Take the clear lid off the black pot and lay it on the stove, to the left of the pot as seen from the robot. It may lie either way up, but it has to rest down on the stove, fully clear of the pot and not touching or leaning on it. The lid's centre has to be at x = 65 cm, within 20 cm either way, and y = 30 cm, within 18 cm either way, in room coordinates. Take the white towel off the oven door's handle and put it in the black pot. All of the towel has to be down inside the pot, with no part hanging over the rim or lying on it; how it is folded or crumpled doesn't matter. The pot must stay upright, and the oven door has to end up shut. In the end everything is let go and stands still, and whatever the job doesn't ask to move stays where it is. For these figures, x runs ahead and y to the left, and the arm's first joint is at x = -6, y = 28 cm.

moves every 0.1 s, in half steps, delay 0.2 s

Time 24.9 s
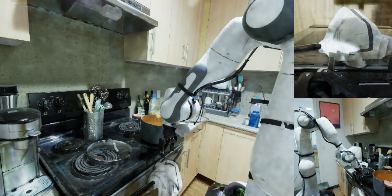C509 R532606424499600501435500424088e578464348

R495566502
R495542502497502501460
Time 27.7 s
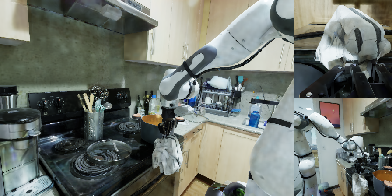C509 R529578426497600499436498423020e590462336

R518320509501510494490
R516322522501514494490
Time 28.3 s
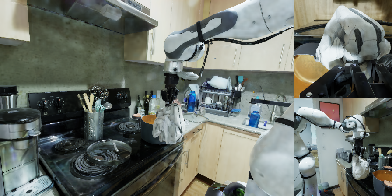C509 R529534430496600502433498426020e597463328

R487426658495528493490
R484456677493528492490
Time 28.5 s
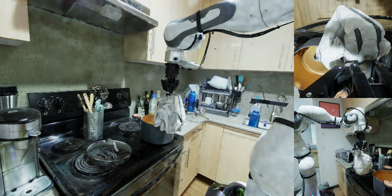C509 R529524437496600503430499429020e593463333

R481486687493528492490
R480502688493526492490
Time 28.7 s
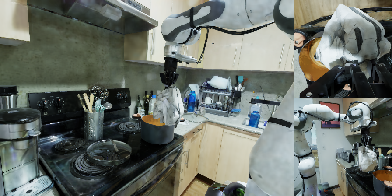C509 R528519449496600503425499434020e585463341

R482508676493520492490
R486508660495516493490
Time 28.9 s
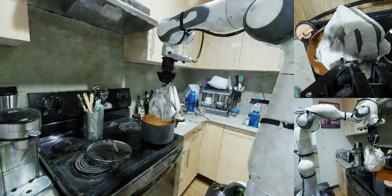C509 R526520462496600502421498439020e577465351

R489500625497510494490
R494492594498508495490
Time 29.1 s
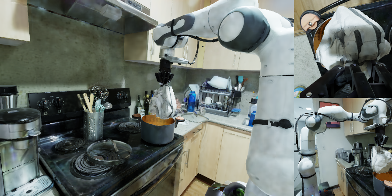C509 R525522474497600501418498442020e570469362

R496484554498504495490
R502476526498504495490
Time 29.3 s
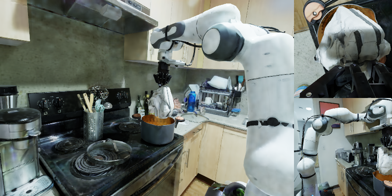C509 R524524482497600500417498444020e565474370

R504474509
R507474499
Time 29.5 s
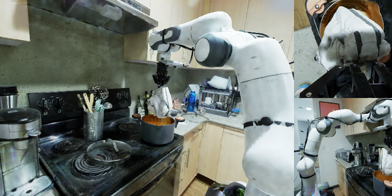C509 R523524486498600500417498444020e563477374

R508478497
R509482496
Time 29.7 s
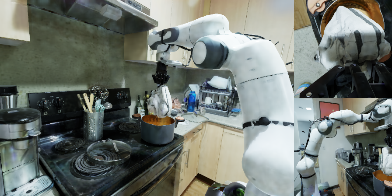C509 R523523486498600500417498444020e562478375

R508486497
R504494497
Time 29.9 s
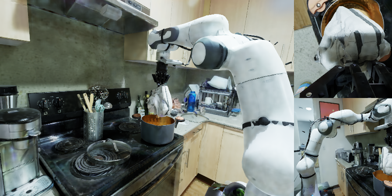C509 R523522486498600500417499444020e562478376

hold
hold
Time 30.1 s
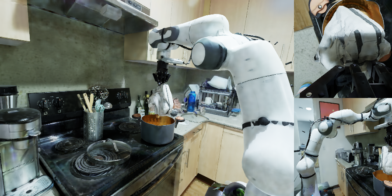C509 R524521486499600500417499445020e562478376

R496502498
hold
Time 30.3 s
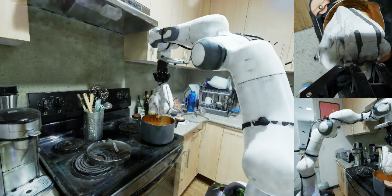C509 R524521486499600500417499445020e562479376

hold
hold
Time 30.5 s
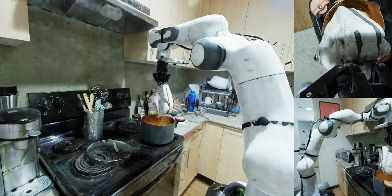C509 R524521486499600499417499445020e562479376

hold
hold
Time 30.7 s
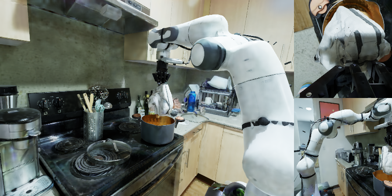C509 R524521486499600500417499445020e561479376

hold
hold
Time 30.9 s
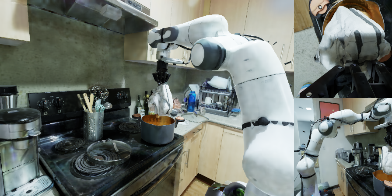C509 R524521486500600500416499445020e561479376

R500520496
R500542496
R499588493
R500624491
R502654483
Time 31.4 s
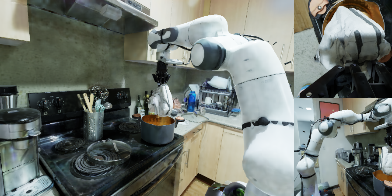C509 R524525486500600499416499445020e561479376

R506666476
R508668468
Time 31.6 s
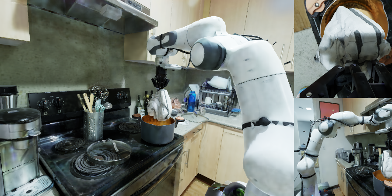C509 R523533487499600499416499446020e561478376

R510666464
R510662464
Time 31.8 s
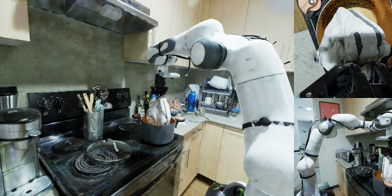C509 R523546488500600498416499446020e561478375

R508658463
R505638469504496502490
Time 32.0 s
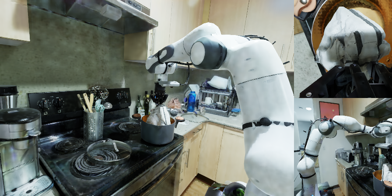C509 R524562487500600498415499447020e560478375

R502622474504496502490
R500604479504496502490
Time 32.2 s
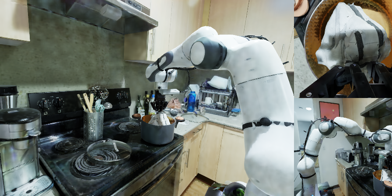C509 R525573485500600498415499447020e560478375

R498592483503494504490
R496580486503494504490
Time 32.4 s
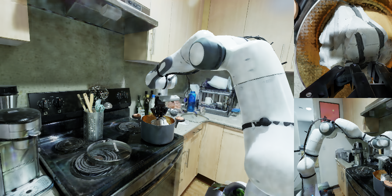C509 R525579484501600499415500447020e559479375

R495570488503494504490
R494550490503494504537
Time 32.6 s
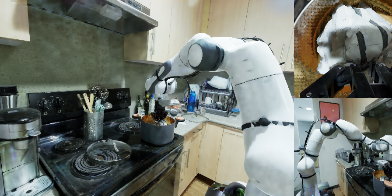C509 R526587483501600499415500447020e558480376

R494532490502494505537
R496516491502494505537
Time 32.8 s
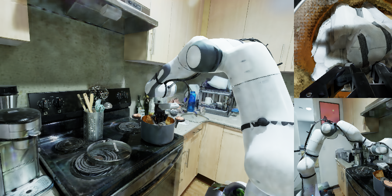C509 R526591483501600499415501447020e558481377

R495508493502494505528
R495486493502494505519
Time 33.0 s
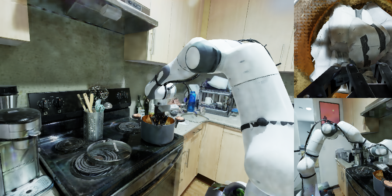C509 R525592483501600499415501447037e557481377

R496468491502494505511
R496432491501494503500
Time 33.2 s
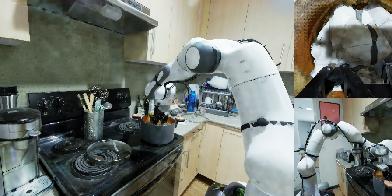C509 R525592483501600499415501447051e557481377

R498400490501494503500
R500356487
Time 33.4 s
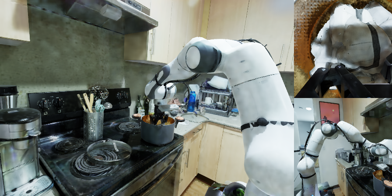C509 R525590483500600500415500447057e558480377

R505328487
R509322487498496499520
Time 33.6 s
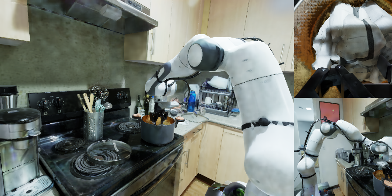C509 R524582484499600500415499447057e560478375

R511332488499498497520
R514372491500498496528
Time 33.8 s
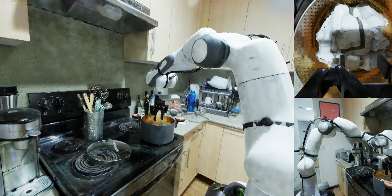C509 R523568483497600500416498445059e562476372

R514410496498500495519
R513454498499500493510
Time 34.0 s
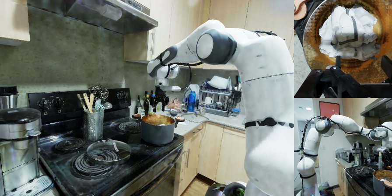C509 R523558482496600500417497445073e564474370

R513484500499502493500
R513498500499502493500
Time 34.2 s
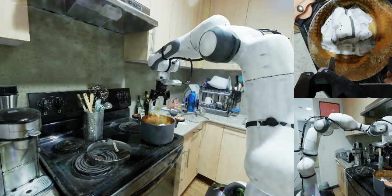C509 R523550482496600500417497445088e565473369

R513502498499502493500
R512502499499500493500
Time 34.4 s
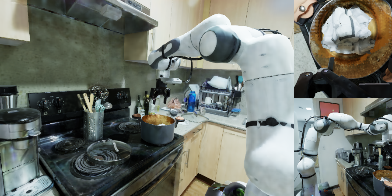C509 R523550482496600501417497445088e565473369

R512502499499500493500
R507502499
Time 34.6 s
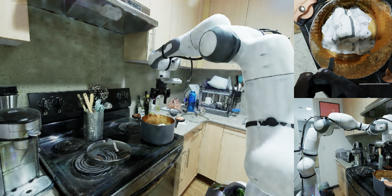C509 R524550482497600500417497445088e565473369

hold
hold
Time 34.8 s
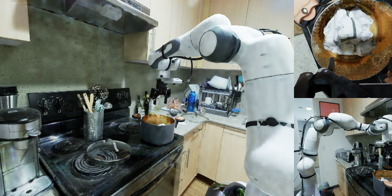C509 R525550482499600500417499445088e565473369

hold
hold
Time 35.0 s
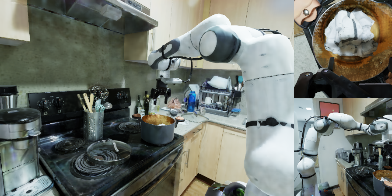C509 R525550482499600500416500445088e565473369

hold
hold
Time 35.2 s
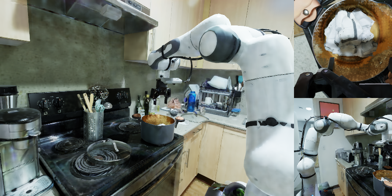C509 R525550482499600500417500445088e565473369

hold
hold
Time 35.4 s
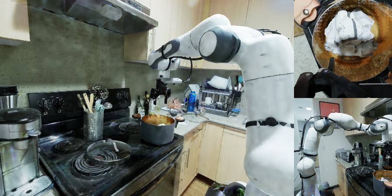C509 R525550482499600500416500445088e565473369

hold
hold
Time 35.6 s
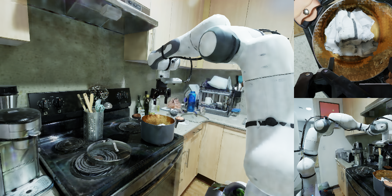C509 R525550482499600500416500445088e565473369

hold
hold
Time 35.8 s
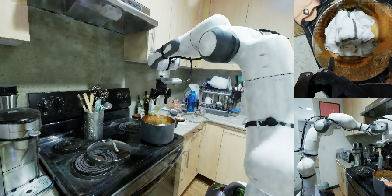C509 R525550482499600500416500445088e565473369

hold
hold
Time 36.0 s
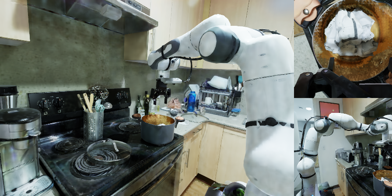C509 R525550482499600500416500445088e565473369

hold
hold
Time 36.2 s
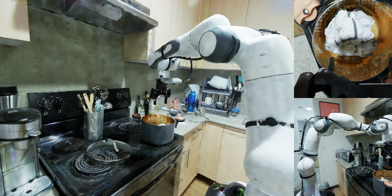C509 R525550482499600500416500445088e565473369

hold
hold
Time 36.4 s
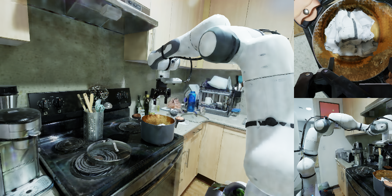C509 R525550482499600500416500445088e565473369

done
